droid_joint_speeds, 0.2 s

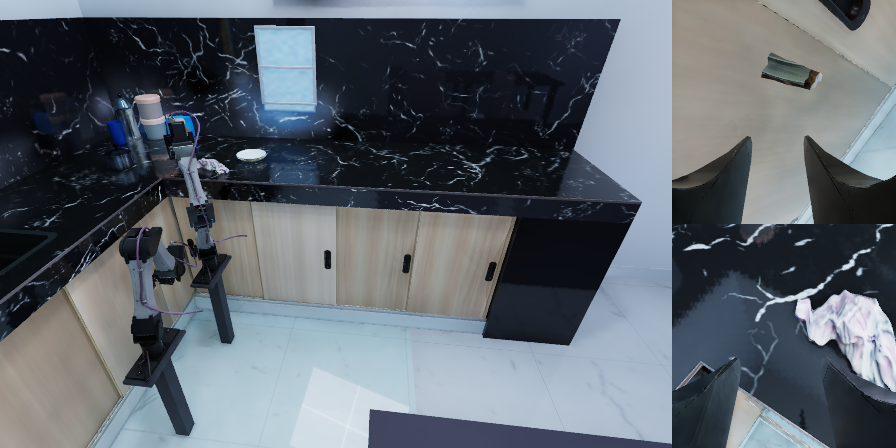R joints -56 57 109 -63 2 0, 114 -409 116, 53 -83 -20, -84 -54 0, 60. L joints -78 113 44 30 -43 17, 201 -129 -363, 79 -41 -46, -61 -46 -64, 39. Camera -712 956 649, 10 -85 -52, -99 -12 0

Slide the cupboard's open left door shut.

[0.00, 0.00, 0.00, 0.00, 0.00, 0.00, 0.31, 0.00, 0.00, 0.00, 0.00, 0.00, 0.00, 0.54]
